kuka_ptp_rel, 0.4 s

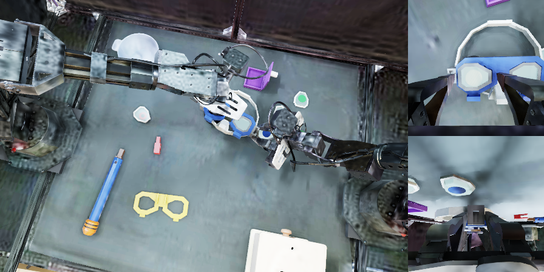R joints -21 3 61 -3 -28 2, 123 -116 45, 26 75 -61, -95 32 0, 26. L joints 16 25 -3 15 58 -62, 168 7 74, 26 -10 -96, -35 -94 1, 60. Camera -101 -10 727, 26 5 -96, 21 -98 1

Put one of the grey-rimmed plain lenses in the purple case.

R: GRIP(0.0)
L: PTP_REL {A1 0.02, A2 0.02, A3 0.06, A4 0.01, A5 -0.04, A6 0.01}
L: GRIP(60.1)
